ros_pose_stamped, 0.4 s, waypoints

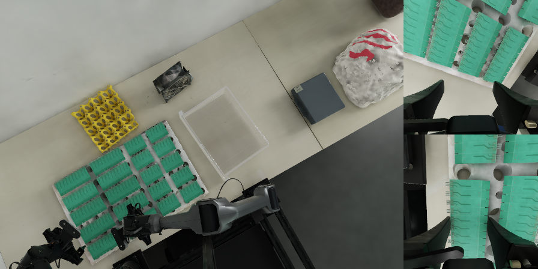R 137 179 54, -8 15 -99, 100 5 -8, 59. L 206 405 124, -1 -2 -100, -92 -39 1, 82. Camera 194 -121 1111, 13 -8 -99, -48 -88 0
right_pose: {position: {x: 0.1374, y: 0.1787, z: 0.0542}, orientation: {x: -0.690, y: -0.719, z: -0.025, w: 0.080}}
right_gripper: {position: 0.0595}
left_pose: {position: {x: 0.2061, y: 0.4054, z: 0.1238}, orientation: {x: 0.833, y: -0.553, z: 0.002, w: 0.008}}
left_gripper: {position: 0.0816}

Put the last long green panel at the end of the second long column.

right_pose: {position: {x: 0.1385, y: 0.1855, z: 0.0562}, orientation: {x: -0.691, y: -0.716, z: -0.037, w: 0.092}}
right_gripper: {position: 0.0187}
left_pose: {position: {x: 0.2030, y: 0.4065, z: 0.1273}, orientation: {x: 0.830, y: -0.557, z: -0.004, w: 0.007}}
